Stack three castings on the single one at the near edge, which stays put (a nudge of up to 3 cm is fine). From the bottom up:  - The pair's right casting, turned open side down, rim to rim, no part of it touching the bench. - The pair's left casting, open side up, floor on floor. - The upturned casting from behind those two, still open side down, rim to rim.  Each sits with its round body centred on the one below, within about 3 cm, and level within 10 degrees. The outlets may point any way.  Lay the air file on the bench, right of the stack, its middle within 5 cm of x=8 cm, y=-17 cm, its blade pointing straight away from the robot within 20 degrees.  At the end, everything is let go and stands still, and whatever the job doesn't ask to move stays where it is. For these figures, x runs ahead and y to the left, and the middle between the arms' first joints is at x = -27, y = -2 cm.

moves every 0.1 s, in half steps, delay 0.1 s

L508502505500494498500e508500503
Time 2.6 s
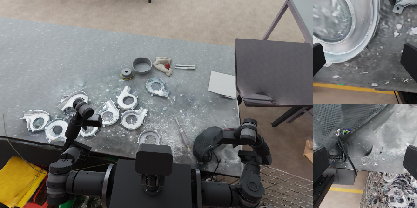C559 R606765340498600502600502494086e642739314 L401789376499600498600500497086e382760335

L533506515498478494500e533502511
L569510532493460491500e564498521
L598510540491448489500e591492528
L618508540487442489500e609486527
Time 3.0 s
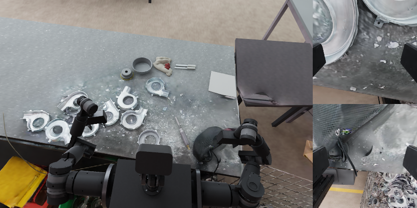C559 R606765340498600502600502494086e642739314 L412791381506600495598495520086e391759338

L631506531483442491500e614476524
L632500519484448497500e612468519
L619494508484458501500e599464512
L594494500486470501500e579468505
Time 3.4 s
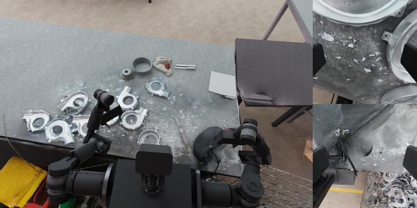C559 R606765340498600502600502494086e642739314 L439791387514598488580496559086e413754343

L556496497492484503500e546480500
L520498496e518494498
hold
hold
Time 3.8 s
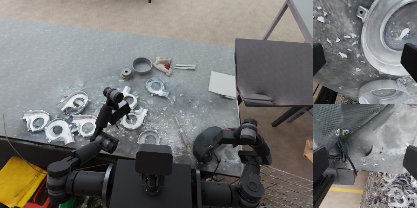C559 R606765340498600502600502494086e642739314 L449790387515598485573499568086e423750344

hold
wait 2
L498504498500502500460
L500506498500502500460
L500510498500500500470
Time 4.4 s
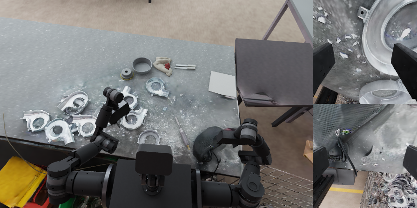C559 R606765340498600502600502494086e642739314 L449791387515598484574499568055e422750344

L498514498500502500487e466508505
L498522498e456512506
L498528498
L500518498
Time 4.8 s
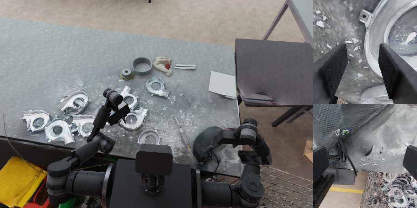C559 R606765340498600502600502494086e642739314 L448794387515598485574499567034e417752344

L500518498
L500524500e470508501
L500518500e466504505
L496514498
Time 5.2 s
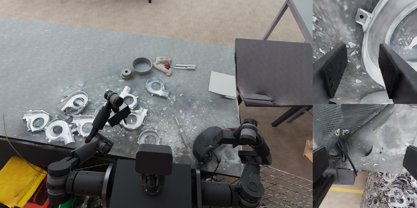C559 R606765340498600502600502494086e642739314 L449798387515598485574499567034e414754343

L498516500
L500510500500500500466
L500502500500500500466
L500500500500500500489
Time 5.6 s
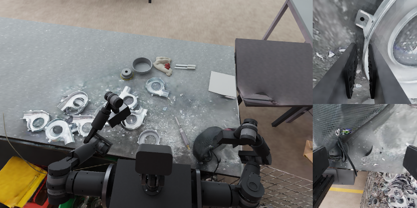C559 R606765340498600502600502494086e642739314 L449800387515598485575499567008e412754343

hold
hold
hold
L499486488
L498472476
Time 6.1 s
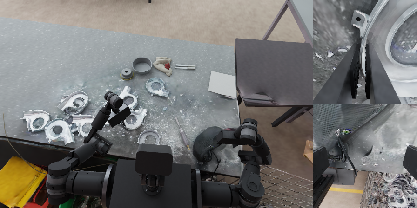C559 R606765340498600502600502494086e642739314 L449800386515598485574499567005e412754344

L498456478e485492509
L499440488e482476522
L520438498509508491496
L544444500514512481496
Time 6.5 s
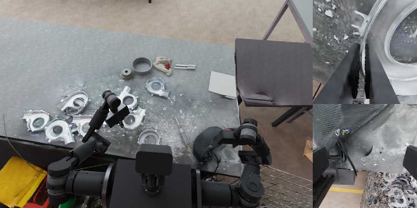C559 R606765340498600502600502494086e642739314 L449790383516598485574498567004e410753345

L530470499509508487497
L508492499e488496505
Le486496505
hold
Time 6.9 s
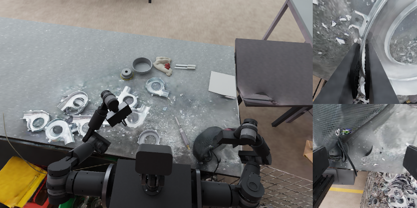C559 R606765340498600502600502494086e642739314 L453785382522597489576490564004e411752345

hold
hold
L506500499500504496497e500502498
L524500498501510488497e503506494
L548500494504518480497e507514489
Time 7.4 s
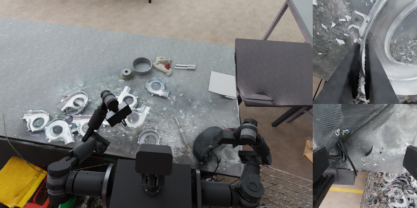C559 R606765340498600502600502494086e642739314 L455785382524597489578488562004e410752345

L569498488507526469497e511520483
L587490485511530459497e514526477
L597480484514532453497e518530472
L603470483520534446497e519530468
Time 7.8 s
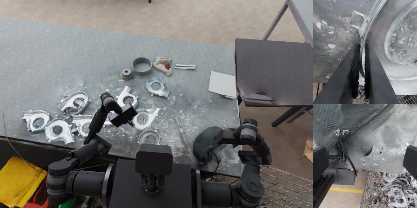C559 R606765340498600502600502494086e642739314 L470783380545589489582463543004e413757341

L603458485523532444497e521532464
L599444488527528442497e523530464
L590434492531522441497e523530460
L576426500533516443497e523528460
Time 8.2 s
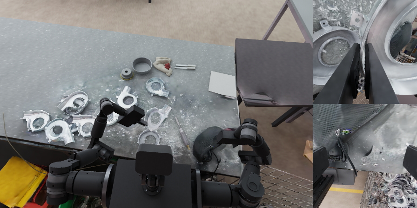C559 R606765340498600502600502494086e642739314 L492773378576565490565426513004e417763334

L561422505534510445497e521524460
L545422510532504449497e521522462
L529430514528498455497e519520464
L517438515525494464497e515516469
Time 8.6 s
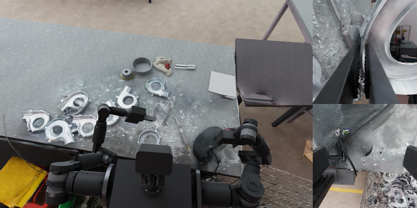C559 R606765340498600502600502494086e642739314 L503757379594533497532406488004e421768326

L509448515522494472497e512512475
L503460512516494479497e510508481
L501478508509496487497e507506487
L500492502e502502496
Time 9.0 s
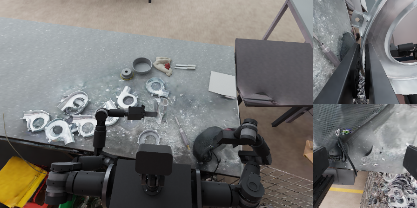C559 R606765340498600502600502494086e642739314 L505747382599514505515405474004e424771321

hold
hold
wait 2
R488500505500500504500e498502502
R457500516499502516500e489504509
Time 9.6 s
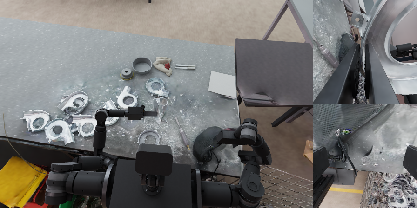C559 R606765340498600502600502494086e642739315 L505747382599513505514405474004e424771320

R418496529497502532500e479510516
R381486542496504547500e468514523
R350472551495506557500e458516528
R330454558491508565500e450518530
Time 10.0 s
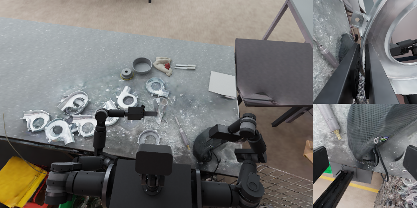C559 R586763348471596500595529491086e637741318 L505747382599513505514405474004e424771320

R323434567488512571500e442520531
R328416575484516574500e438522529
R338404580480518574500e434520526
R355398584478518572500e434520522
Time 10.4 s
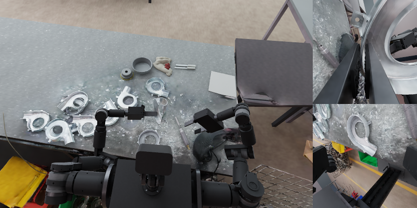C559 R549748363426568498566571478086e625745324 L505747382599513505514405474004e424771320

R377400587477520566500e435518517
R401410585475520558500e439516513
R422428579476518550500e445512511
R442444569479516542500e454512506
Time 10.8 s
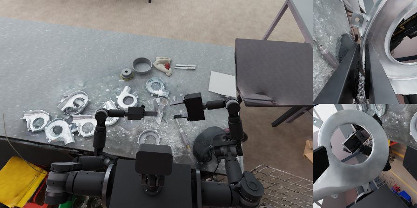C559 R524728381404527502523587457086e612748328 L505747382599513505514405474004e424771320

R460462554482512530500e466508503
R478480530489508515500e480504502
R493494511497502506500e494502501
hold
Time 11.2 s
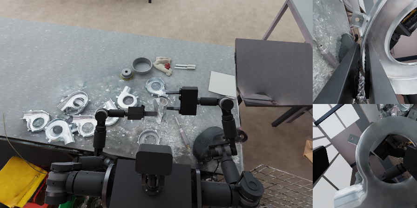C559 R517721390401509508504584447086e606749328 L505747382599513505514405474004e424771320

hold
hold
hold
R490496501500500500467 L508502503
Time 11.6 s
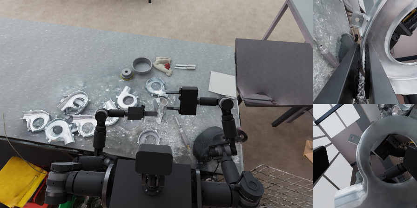C559 R517721390401509508503585447086e605749329 L505747382599513505514405474004e424771321

R482494500500500500467 L514504505
R480494498500500500488 L518502504e473504510
R480494496 L518502504e461504515
R486496497 L510504505
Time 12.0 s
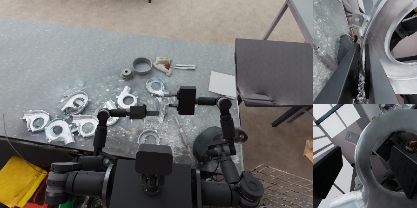C559 R514720390401508508503584446053e604749329 L508747383599512506513404474004e422771322

R490498499 L510502503
R488498497 L512502503e471500512
R492500499498500500460 L508500501e469502513
R498500500498500500460
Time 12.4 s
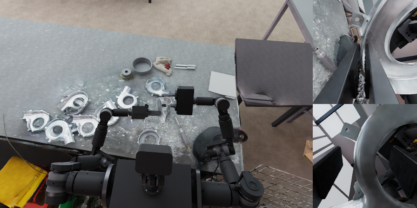C559 R511720390401508508503584446042e603749329 L510747384599513505514404474004e418771324

R500500500500500500469
R500500500500500500476
R500500500500500500476
R500500500500500500476
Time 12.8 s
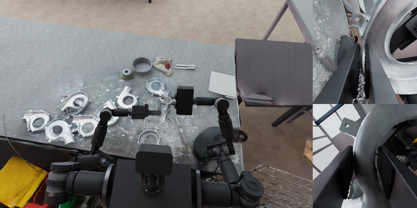C559 R511720390401508508503584446024e603749329 L510747384599513506514404475004e416771324

L498500500500500500530
L498500500500500500530
R500500500500500500478 L500500500500500500516
R500500500500500500478
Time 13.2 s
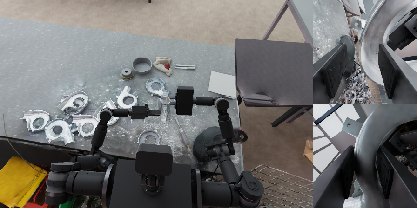C559 R511720390401509507504584446023e603749329 L510747384599512505513404474033e416771324

R500500500500500500478
hold
R523482506 L479478494
R545466512 L457454488
R531476507 L469470495e461496515
R508494501 L492494499e473498508
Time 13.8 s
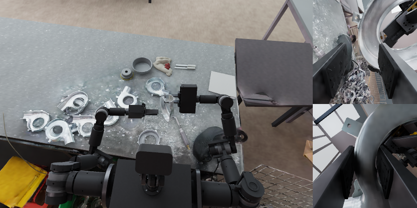C559 R516716391401509507504585447023e605747330 L506741382599512505513404473033e414771325

hold
hold
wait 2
L495520506505500510500e491496507
L470576525517502533500e466486525
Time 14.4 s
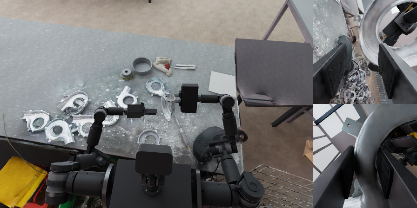C559 R516716391401509508504584447023e605746331 L505742383599513506514405473033e409770327

L424638553531506562500e433470544
L358676582541508585500e407450558
L284678606542508599500e391434559
L218650612535508605500e386418554
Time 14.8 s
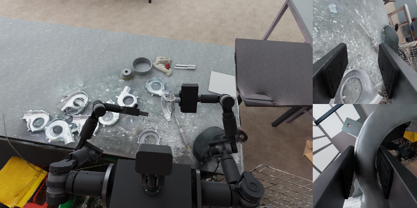C559 R516716391401509508504584447023e605746331 L482772395581558510554432450033e395762336

L181598601523506600500e391410541
L185544577514502589500e404412528
L239506548506500568500e425428514
L337490522501498540500e456454506
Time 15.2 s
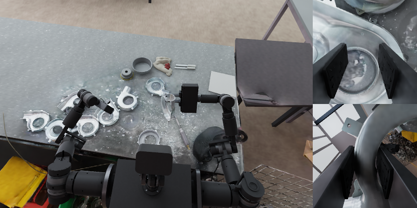C559 R516716391401509508504584447023e605746331 L419791414526595519580490441033e375746343

L438492507499498514500e484482501
L490498501
hold
hold
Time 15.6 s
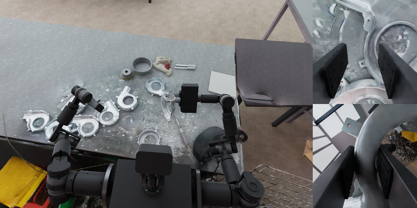C559 R516716391401509508504584447023e605746331 L405790416515597519581499441033e370741344

hold
R492506497504498498490e496498502
R471528484513494487490e490496505
R445556468526488474490e482492505
R426580452537480463490e475488508
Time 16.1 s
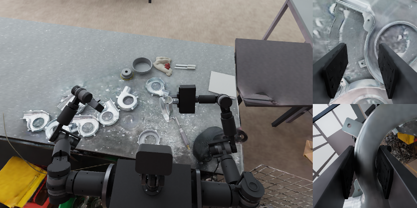C559 R512720389401515505511587453022e604745331 L405790416515597519581499441033e370741344

R416600437548472456490e467486511
R416616427558464451490e461484509
R421628418564458448490e457484510
R435632415566450446490e453482508
